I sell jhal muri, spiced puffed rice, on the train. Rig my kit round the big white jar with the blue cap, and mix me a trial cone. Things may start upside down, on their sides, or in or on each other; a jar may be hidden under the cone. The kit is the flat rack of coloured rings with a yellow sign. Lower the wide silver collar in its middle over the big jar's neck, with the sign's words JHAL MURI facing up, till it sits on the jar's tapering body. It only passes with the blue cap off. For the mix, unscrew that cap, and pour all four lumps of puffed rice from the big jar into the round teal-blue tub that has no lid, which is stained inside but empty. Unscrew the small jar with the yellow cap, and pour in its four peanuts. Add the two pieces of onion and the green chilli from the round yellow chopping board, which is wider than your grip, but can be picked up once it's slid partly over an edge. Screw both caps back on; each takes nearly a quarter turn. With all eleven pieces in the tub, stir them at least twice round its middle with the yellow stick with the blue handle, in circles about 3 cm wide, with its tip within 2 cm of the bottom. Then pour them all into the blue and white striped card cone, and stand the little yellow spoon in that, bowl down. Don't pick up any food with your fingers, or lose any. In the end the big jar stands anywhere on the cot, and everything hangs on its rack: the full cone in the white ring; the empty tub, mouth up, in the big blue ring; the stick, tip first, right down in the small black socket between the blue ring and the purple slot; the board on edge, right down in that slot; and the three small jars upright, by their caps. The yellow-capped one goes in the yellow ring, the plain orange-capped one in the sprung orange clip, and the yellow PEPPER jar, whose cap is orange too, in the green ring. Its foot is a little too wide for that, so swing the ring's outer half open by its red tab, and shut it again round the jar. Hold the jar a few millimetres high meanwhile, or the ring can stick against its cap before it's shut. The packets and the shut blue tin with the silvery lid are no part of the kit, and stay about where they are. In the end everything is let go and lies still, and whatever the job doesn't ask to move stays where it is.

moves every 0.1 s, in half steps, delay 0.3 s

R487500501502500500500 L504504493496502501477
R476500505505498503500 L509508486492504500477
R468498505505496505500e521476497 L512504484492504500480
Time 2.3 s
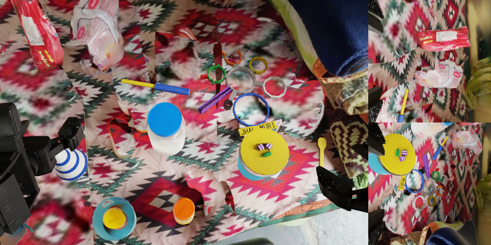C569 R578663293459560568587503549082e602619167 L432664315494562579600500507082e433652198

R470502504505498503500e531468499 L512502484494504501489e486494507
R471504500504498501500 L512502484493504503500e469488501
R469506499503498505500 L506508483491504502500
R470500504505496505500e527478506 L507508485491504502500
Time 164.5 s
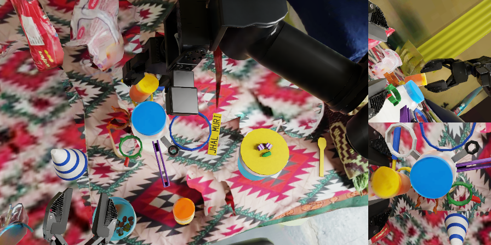C569 R483665334463592508408464488051e579612291 L455665277515488598580560496061e394615179

R504506499
R504504499
R505502497500500498490
R500502498498500491490
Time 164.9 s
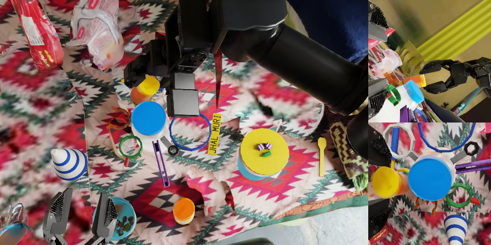C569 R483667334463592508408464488051e579613290 L455665277515488598580560496061e394615179

R494502501497500485490
R491498502499500487490
R491498502499500487490
R491500504497500485490
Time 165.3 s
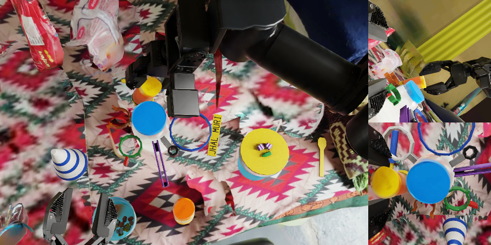C569 R484668334468595507406469489051e577612291 L455665277515488598580560496061e394615179

R489500504497500487490
R491500502499500487490
R491500502499500485490
R489500502497500485490
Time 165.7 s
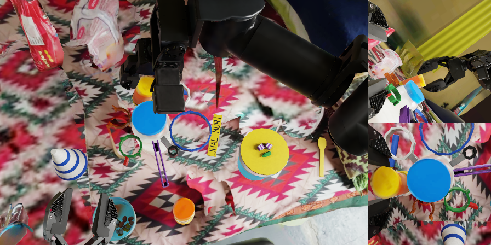C569 R483668334476597505403477489051e570609293 L455665277515488598580560496061e394615179

R489500504497500485490
R491502504499500487490e461466508
R491502502498500489490e470466507
R495504505500500490490
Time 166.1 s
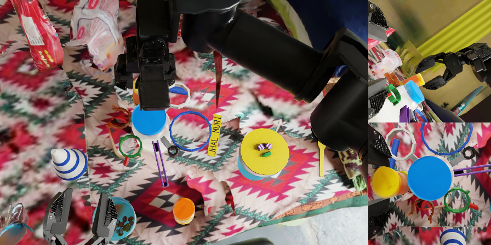C569 R481668334488599503401488489051e561605294 L455665277515488598580560496061e394615179

R493506505500500492490
R493506503498500491490
R495504503500500492490
R497504503e485480501
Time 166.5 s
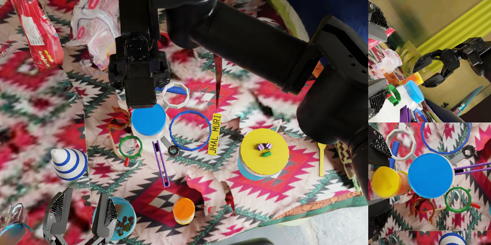C569 R479669334494600502401494489051e554601294 L455665277515488598580560496061e394615179

R498508502e495482503
R501508504
R502510502
R500508502
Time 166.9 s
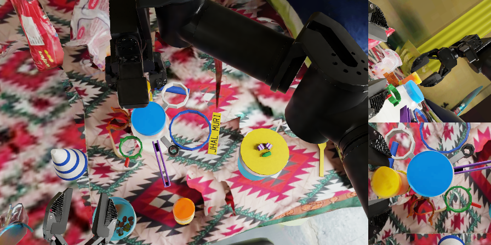C569 R478670334497600501401497489051e550599294 L455665277515488598580560496061e394615179

R500510502
R500512502
R500512502
R500512500
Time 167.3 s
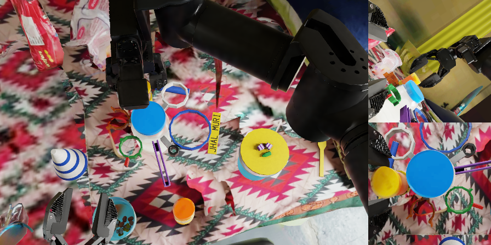C569 R478672335497600501401498489051e550598294 L455665277515488598580560496061e394615179

R500512500
R500512500
R500512500
R500512500e496492501
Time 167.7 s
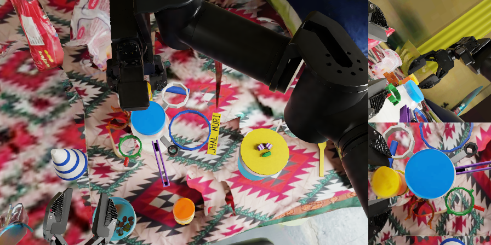C569 R478674335497600501401498489051e550599294 L455665277515488598580560496061e394615179

R500512500e494492501
R501510504
R500510502
R500510502
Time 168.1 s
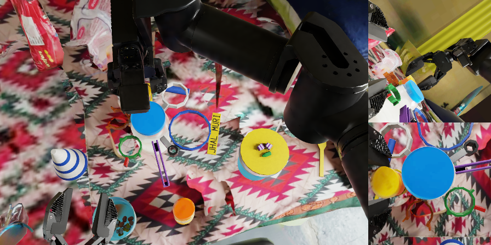C569 R478676334497600501401497489051e549599293 L455665277515488598580560496061e394615179

R500512500
R500512500
R500512500
R500512500
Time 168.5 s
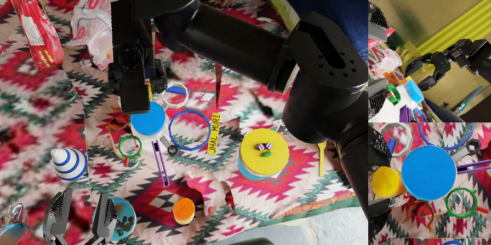C569 R478678335497600501401497489051e548599293 L455665277515488598580560496061e394615179

R500514500
R500512500
R500512500
R500508500
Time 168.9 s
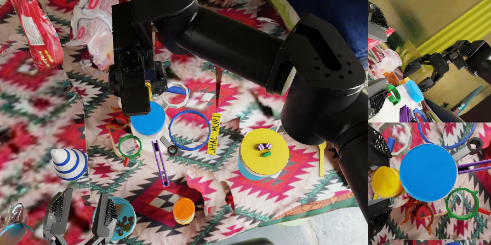C569 R478680335497600501401497489051e548599293 L455665277515488598580560496061e394615179

R500506498
hold
hold
hold
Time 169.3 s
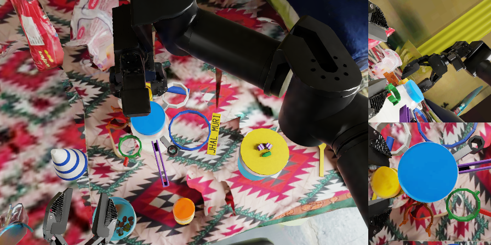C569 R478681335497600501401498489051e547600293 L455665277515488598580560496061e394615179

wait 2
R500502498498500500514
R500502500498500500514
R500502500500500500512
R498498500500500500506
hold
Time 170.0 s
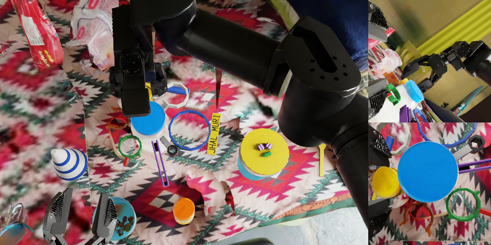C569 R478681335498600501401498489054e547600292 L455665277515488598580560496061e394615179

hold
R498496500
R498496500
R498496502
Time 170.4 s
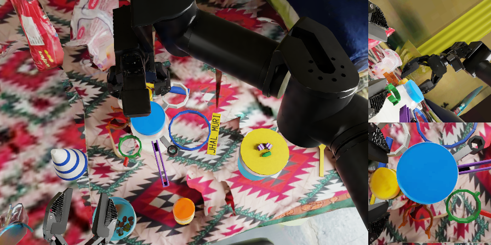C569 R479682335498600501401498490063e547600292 L455665277515488598580560496061e394615179

R498496502
R498496502
R498496502
R498496502
R498496502
hold
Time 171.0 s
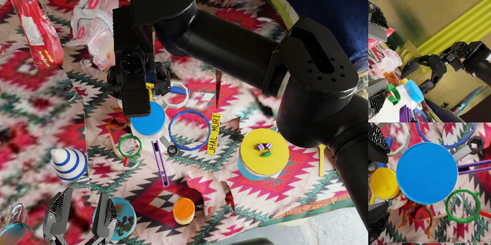C569 R479682335498600501401498490063e546600292 L455665277515488598580560496061e394615179

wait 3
R500488498 L498502502498498498500
R500476498502500502500 L493506503497496495500
R502470500 L493506505497494493500
R502468500 L495506505497494493500
R500468498500500502500 L495506505497494493500
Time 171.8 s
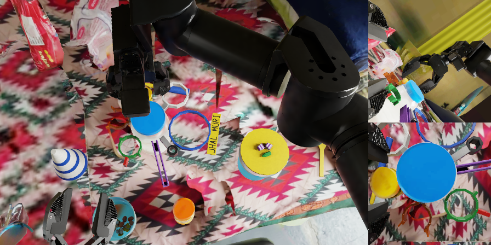C569 R478679335498600501401498489063e548599293 L454665277514489598580559496061e394615179

R500472500 L493506505497494493500
R502474498503502507500 L493508505497494493500
R503472495504502511500 L490508506498492491500
R506472491502502511500 L490508506496492491500
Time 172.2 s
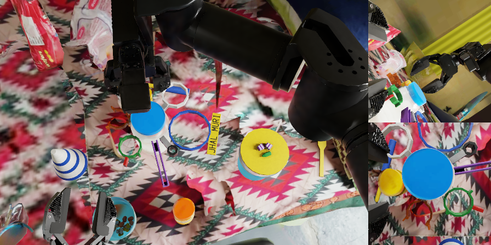C569 R479674334497600501401497489063e552598294 L453666277510490599583556498061e395616178

R501474486502500511500 L490508506496492491500
R502484490501500506500 L495506505497496493500
R505488489503502513500 L495506505498494491500
R506486483504504519500 L490510508496492491500
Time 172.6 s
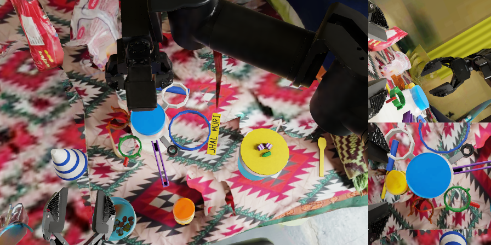C569 R479668333489599503401490490063e561598296 L451668278504492600586551501061e396618178

R511482480505502522500 L488512508496490489500
R502488482503500515500 L490508506498494491500
R504488482503502515500 L492508506498494491500
R506484481503504521500 L490510508496490491500
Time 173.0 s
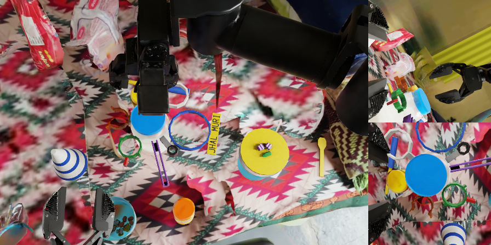C569 R480665332480598506402480492063e570599296 L450670279500494600589546503061e397619178

R511482478505502524500 L488510508494490488500
R506490483503500515500 L493506505498494491500
R504490482503502515500 L492506506498494491500
R506484483505504522500 L490510508496490489500
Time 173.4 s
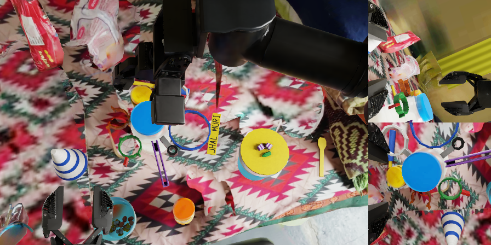C569 R482661328465593510406465493063e583602294 L448672280493497600591540507061e398621178

R513482478505504524500 L488510508494490488500
R508490481503502515500 L495506505497494493500
R506490483503502515500 L493506505498494491500
R506484483504502519500 L490510506496492489500
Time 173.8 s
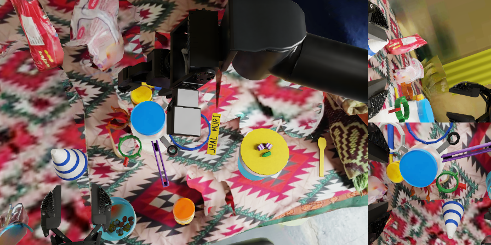C569 R482658325454588513411455493063e592604291 L446673281489500599593535511061e399622177

R513482480505504522500 L488512508494490488500
R507490485503502515500 L492508506497492493500
R506492483503502515500 L492506506498494491500
R506484483504502519500 L490510508496492489500
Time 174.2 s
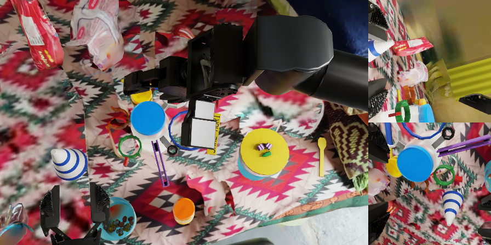C569 R484654322442579517419442493063e602606286 L444676282483504598595528515061e400623177

R512484476505504524500 L488510508496490489500
R507490485503502515500 L492506506497494493500
R510492482501502513500 L492506506498494491500
R508482483504504519500 L490508508496492489500
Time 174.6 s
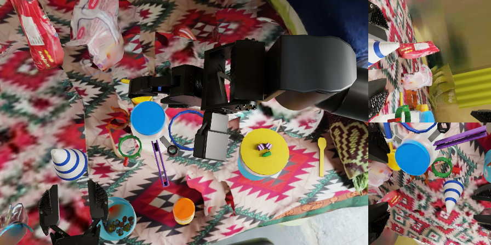C569 R484651319433572520426433492063e609607281 L442677283479507598595524519061e401625177

R513484478505504524500 L490510508494490488500
R508492483503502515500 L492506506497492493500
R509494486501502513500 L494504507500494492500
R505484485504502517500 L490508508498492491500
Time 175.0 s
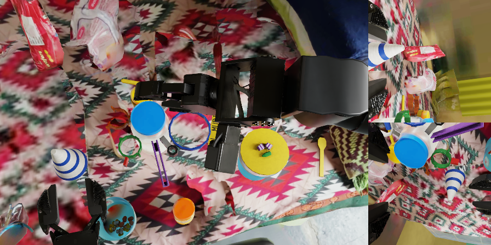C569 R486647316423559523438422491063e617608275 L440679284474512596596517524061e402626177

R510488484504504517500 L490508508496492491500
R508490483503502515500 L492506508496492491500
R509492486503502515500 L492504508498494491500
R509490488503504513500 L494504509499494494500
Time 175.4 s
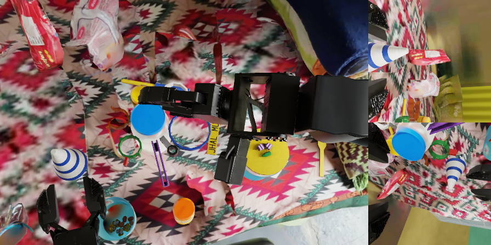C569 R487645313418551526445417490063e621608270 L439681284471515594595513527061e402627177

R507494487502502511500 L494504509499494494500
R505492487502502511500 L494504507499494494500
R506494491502502511500 L492502506499496494500
R507496489502502509500 L494502507499496494500
